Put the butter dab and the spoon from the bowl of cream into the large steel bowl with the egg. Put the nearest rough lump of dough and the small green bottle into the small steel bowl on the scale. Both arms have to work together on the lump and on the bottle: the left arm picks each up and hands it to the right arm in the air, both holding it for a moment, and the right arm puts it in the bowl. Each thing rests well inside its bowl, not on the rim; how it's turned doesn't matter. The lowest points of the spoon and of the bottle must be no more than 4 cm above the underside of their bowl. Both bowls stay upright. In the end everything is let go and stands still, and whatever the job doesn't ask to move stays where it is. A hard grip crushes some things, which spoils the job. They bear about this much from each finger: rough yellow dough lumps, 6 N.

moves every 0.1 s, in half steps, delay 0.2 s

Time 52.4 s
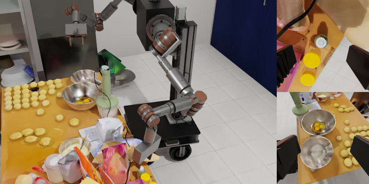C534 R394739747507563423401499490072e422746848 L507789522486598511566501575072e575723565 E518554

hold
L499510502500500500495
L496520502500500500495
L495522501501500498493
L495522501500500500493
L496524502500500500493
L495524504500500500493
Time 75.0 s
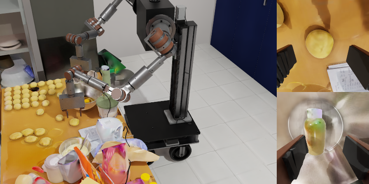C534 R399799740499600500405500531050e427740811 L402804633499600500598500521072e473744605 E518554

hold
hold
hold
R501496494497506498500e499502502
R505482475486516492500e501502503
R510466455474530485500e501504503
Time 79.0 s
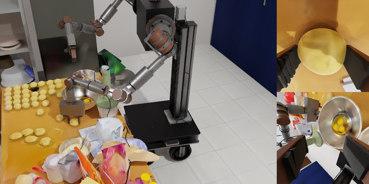C534 R395748712521564426480577561050e426741813 L401816631499600501600501496057e474745605 E518554

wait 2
L500490500
L500478500
L499474502
L500474500
L500474500
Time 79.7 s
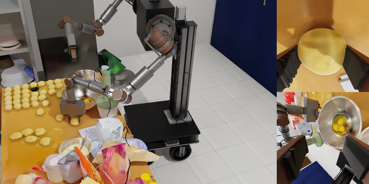C534 R395748712521564426480577561050e426741813 L402814631500600500600500495055e474745605 E518554

L498474499
L498484499
L499496502
hold
hold
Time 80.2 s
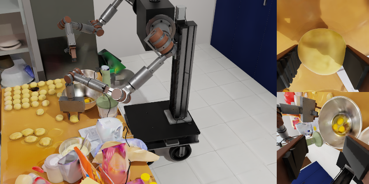C534 R395748712521564426480577561050e426741813 L402809631500600500600500495055e473743603 E518554

L495490501499500502500e497492494
L480464507501496505500e482468478
L469434510502490508500e471440462
L475418507499486506500e463418451
L490420501498484503500e465406448
L505432491498480499500e475404447
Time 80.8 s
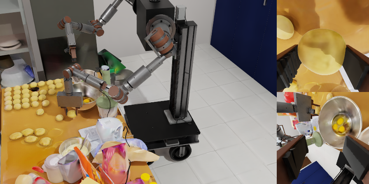C534 R395748712521564426480577561050e426741813 L398799634496600502600504501055e470735598 E518554

L519448483499478495500e483412453
L524466482499480495500e491430463
L518482485498488496500e497458477
L505492491e499484495
hold
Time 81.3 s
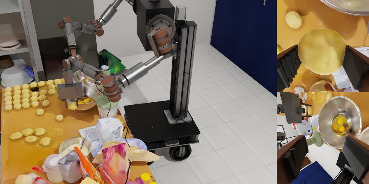C534 R395748712521564426480577561050e426741813 L401786632499600501598501519055e464714586 E518554

hold
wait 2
L495498520505500503500e498500503
L482490575518498508500e493502512
L472476641533496514500e484502523
L472456689546496520500e480504530
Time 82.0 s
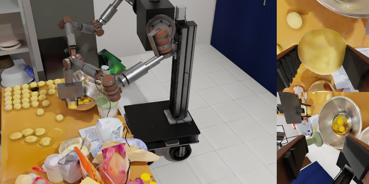C534 R395748712521564426480577561050e426741813 L401784636497600504598502521055e464712586 E518554

L482434711554496518500e481504533
L496418710556496511500e479504536
L509412688552496507500e480502535
L515422645542498503500e487502527
L512450583525500501500e493502517
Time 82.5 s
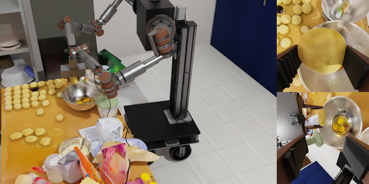C534 R395748712521564426480577561050e426741813 L396768688482585549596504528055e459713594 E518554

L506482529509500501500e496500507
L502498504
hold
hold
hold
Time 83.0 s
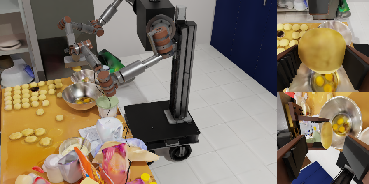C534 R395748712521564426480577561050e426742813 L398758704481576562596500529055e458713597 E518554

R506508497
R513516494
R514518492
R512518491
R507510495
R507510492501498498500
